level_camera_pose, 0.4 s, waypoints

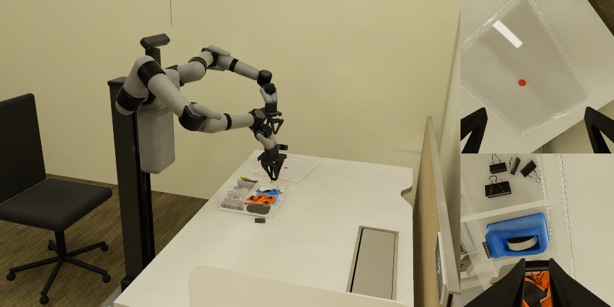R 177 731 1738, 12 99 8, 86 -7 -51, 22. L 191 654 2123, 0 100 0, -42 0 91, 89. Camera 850, 0 34 94, 100 0 0
R544683684512599508586493449022 L548663781500600500458500591089

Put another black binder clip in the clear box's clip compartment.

R545684706513599508591491460015
